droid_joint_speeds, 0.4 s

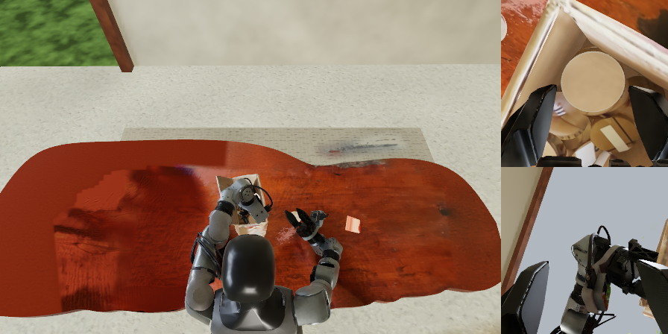R joints -45 -22 -20 56 55 65 89, 327 -130 177, 54 64 55, 28 47 -83, 64. L joints -101 12 -92 81 -26 -37 -88, 334 5 116, -17 -21 -96, -61 79 -7, 56. Camera -127 -7 1117, 57 2 -82, 2 -100 -2

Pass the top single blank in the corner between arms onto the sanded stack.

[0.00, 0.00, 0.00, 0.00, 0.00, 0.00, 0.00, 0.24, 0.01, 0.00, 0.00, 0.00, 0.00, 0.00, 0.01, 0.47]
